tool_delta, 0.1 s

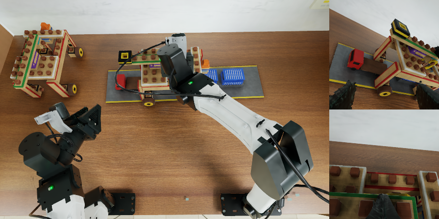R 30 572 422, -2 49 87, 100 -6 6, 0. L -229 550 212, 27 25 93, 83 -55 -9, 60. Camera 785, -1 93 36, 100 1 0

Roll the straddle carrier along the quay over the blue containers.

R494519501497499498500 L500500500500500500501
